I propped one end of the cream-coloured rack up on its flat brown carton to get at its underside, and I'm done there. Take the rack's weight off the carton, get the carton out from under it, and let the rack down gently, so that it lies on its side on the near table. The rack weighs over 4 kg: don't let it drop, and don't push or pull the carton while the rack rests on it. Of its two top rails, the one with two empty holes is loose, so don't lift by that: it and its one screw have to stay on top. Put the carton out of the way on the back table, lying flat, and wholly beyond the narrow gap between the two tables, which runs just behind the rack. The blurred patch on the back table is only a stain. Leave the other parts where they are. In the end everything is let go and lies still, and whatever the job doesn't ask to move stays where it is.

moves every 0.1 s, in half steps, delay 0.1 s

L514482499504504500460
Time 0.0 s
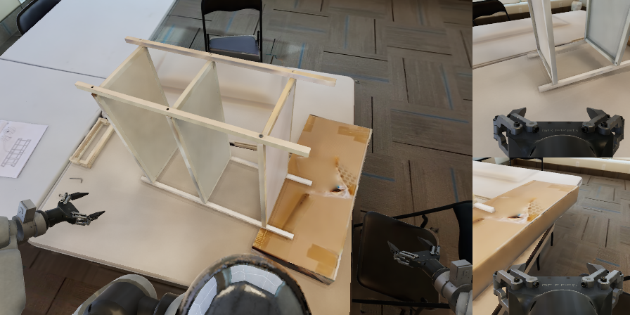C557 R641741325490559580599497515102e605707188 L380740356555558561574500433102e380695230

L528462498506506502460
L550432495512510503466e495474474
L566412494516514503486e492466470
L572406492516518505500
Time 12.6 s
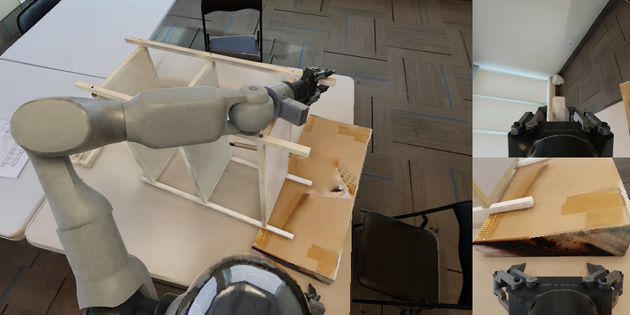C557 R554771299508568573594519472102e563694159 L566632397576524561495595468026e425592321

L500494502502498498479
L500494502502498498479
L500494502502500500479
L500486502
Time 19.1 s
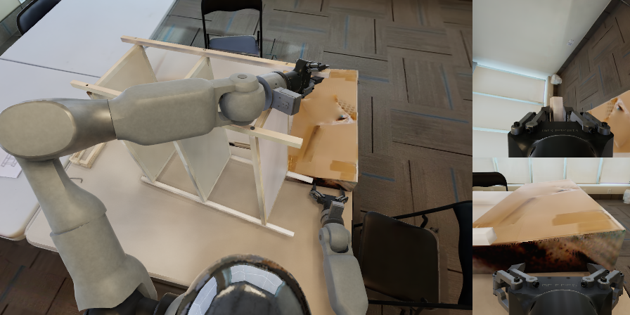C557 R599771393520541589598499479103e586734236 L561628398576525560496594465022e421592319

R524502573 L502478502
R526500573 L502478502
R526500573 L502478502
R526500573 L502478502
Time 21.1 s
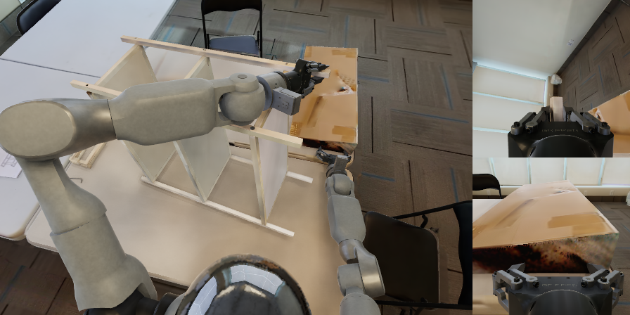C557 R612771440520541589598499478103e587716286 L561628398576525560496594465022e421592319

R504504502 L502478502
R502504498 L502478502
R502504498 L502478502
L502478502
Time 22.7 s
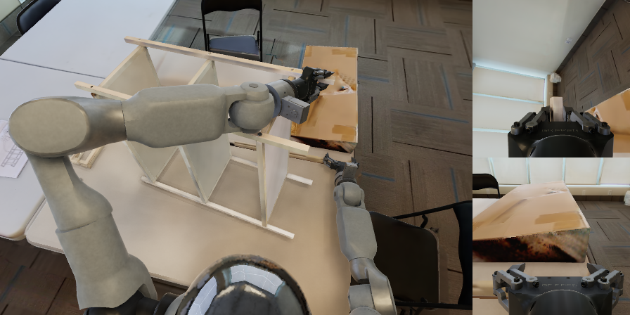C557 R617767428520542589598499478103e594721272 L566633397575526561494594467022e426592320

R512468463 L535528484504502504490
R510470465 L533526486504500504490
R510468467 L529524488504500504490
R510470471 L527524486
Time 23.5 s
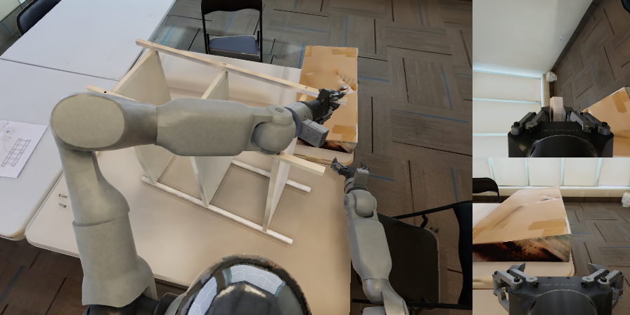C557 R621757416520541589598499478103e601723259 L577646391573529562487595470021e439591323

R506488492 L506504502
R504490492 L506506504502500500490
R506490492 L506508502
R504494496e516490495 L502508504
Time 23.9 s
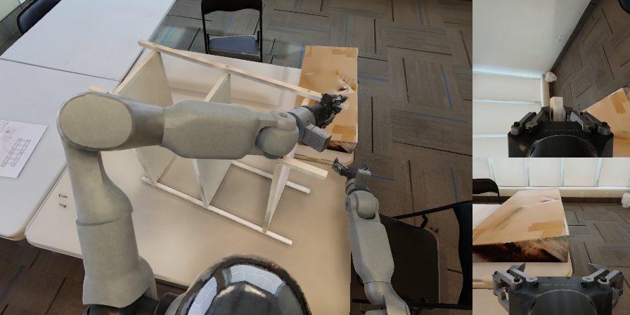C557 R621756414520541589598499478103e602723257 L578648390573529562486595471021e441591324

R504496498e516490497 L500508506
R504496500 L500514504
R502496502 L500514504
R502496502 L498518502500500504490e510494495
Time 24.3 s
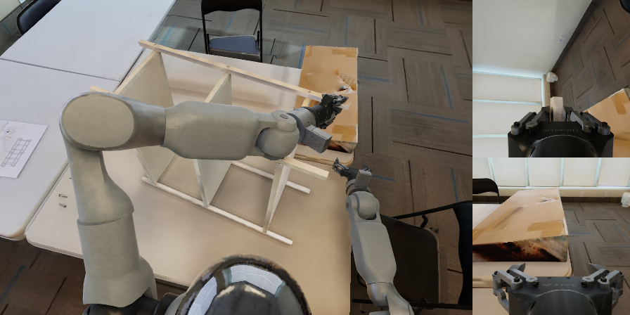C557 R621756414520541589598499478103e604722256 L579648391573528562487595472021e442591324

R502496502 L498524502498500506490e512494495
L498524502
L498522502
Re510494499 L496522500
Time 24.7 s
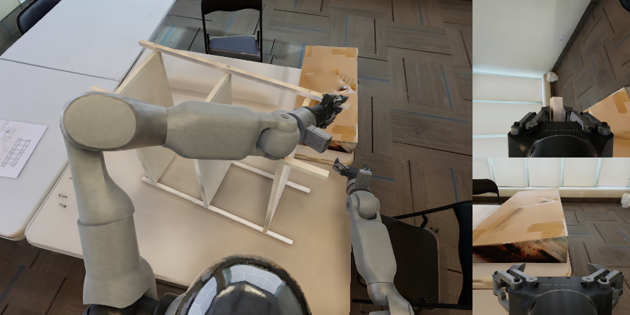C557 R622755414520541589598499478103e604721256 L579648391573528562487595473021e442591323

Re510494499 L496522500
L496524500
L496524500
L498522500
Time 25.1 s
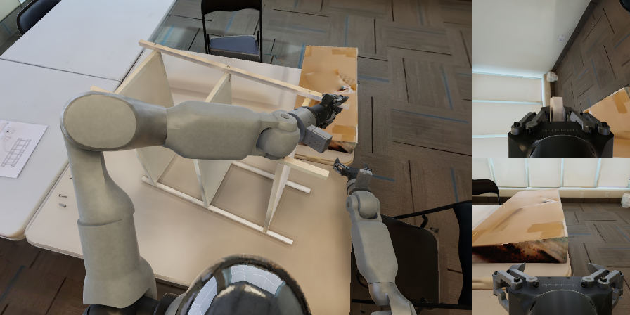C557 R621755414520541589598499478103e605721256 L579648391573528562487595473021e443591323

L498522500
L496522500
L496522500
L496524500
L496524500
L498522500496500504540
L498520500494500504540
L496522498492500506535
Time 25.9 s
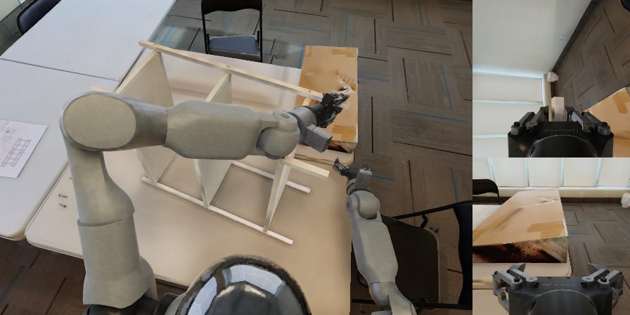C557 R622755414520541589598499478103e605721256 L579646391573527562487595473035e442590323

L494540494490500509515
L481544477490498509500
L472538458490498509500
L465528442490502509500
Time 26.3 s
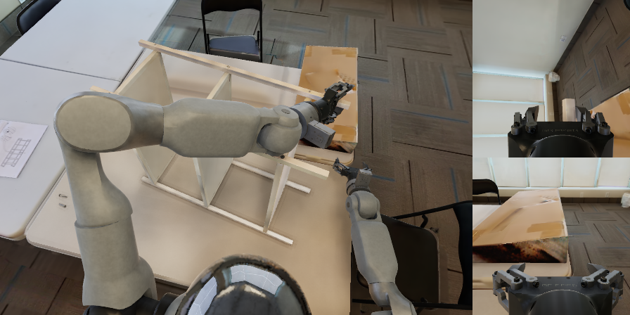C557 R622755414520541589598499478103e605721256 L579642389573527562488595473061e440588321

L460522438492506508500
L456516438492506508500
L467540456489504511500
L455530452489508511500e460482462
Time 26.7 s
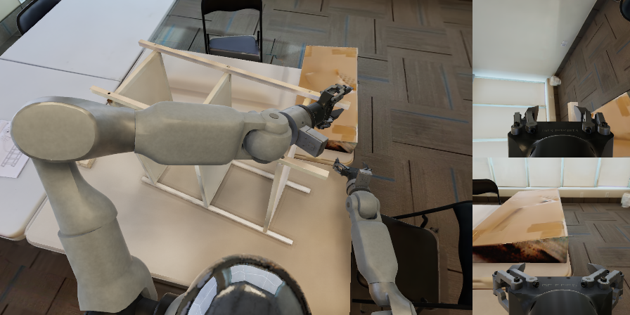C557 R622755414520541589598499478103e605721256 L573635379576526560487596474061e431585314

L437508441487512511500e431482446
L423480448489512511500
L424480462489512511500
L449510483491506511500
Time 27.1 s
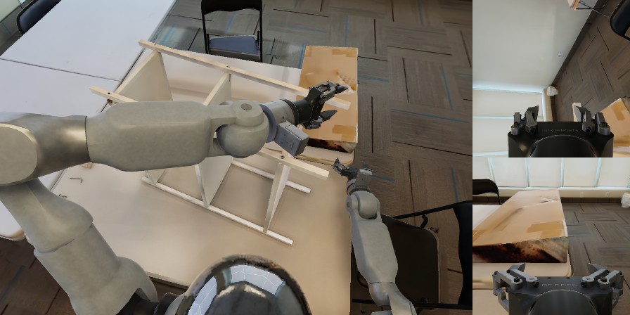C557 R622755414520541589598499478103e605721256 L563623369580529552483595474061e418582304

L478544497490500509500
L492566500489498511500
L492564502489498511500
L490564503488498509500
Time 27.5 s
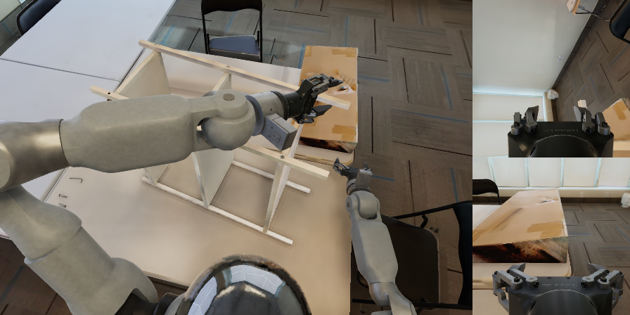C557 R622755414520541589598499478103e605721256 L559619367581529551482595475061e412583301

L490560503488498509500
L494544500492500506500
L498522500
L498516500
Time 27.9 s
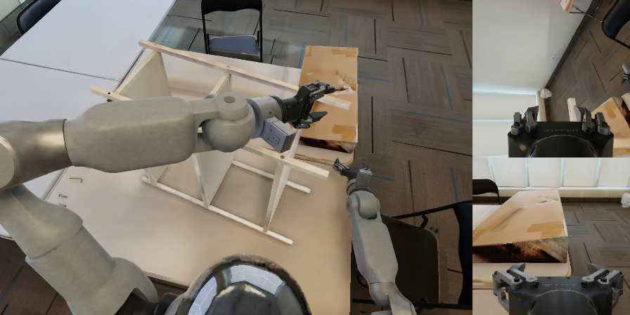C557 R622755414520541589598499478103e605721256 L558625368580533550480593471061e412583302

L498508498
L500506500
hold
hold
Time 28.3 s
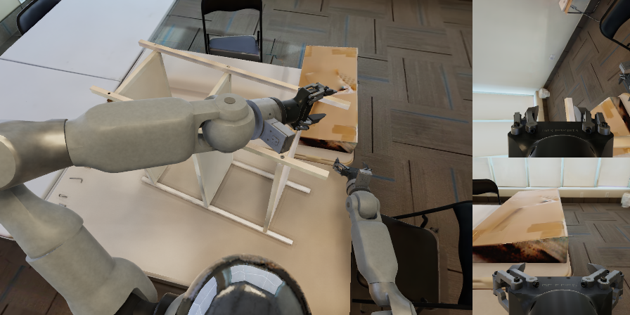C557 R622755414520541589598499478103e605721256 L558626368580534550479593470061e413583302

hold
hold
hold
hold
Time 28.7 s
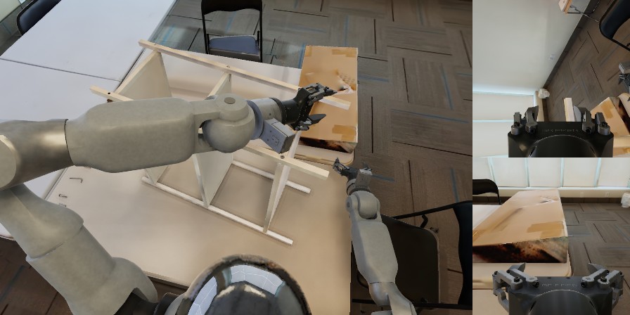C557 R622755414520541589598499478103e605721256 L558626368580534550479593470061e413583302

hold
hold
hold
hold
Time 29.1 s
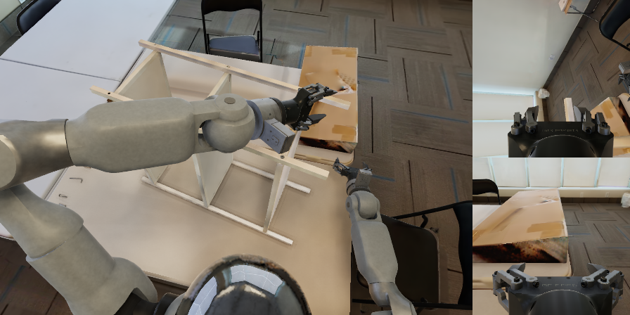C557 R622755414520541589598499478103e605721256 L558626368580534550479593470061e413583302

hold
hold
hold
hold
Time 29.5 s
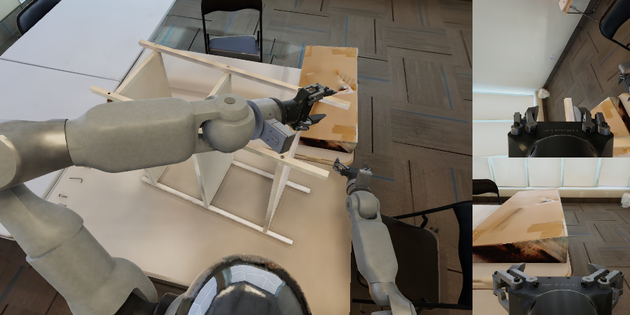C557 R622755414520541589598499478103e605721256 L558626368580534550479593470061e413583302

done
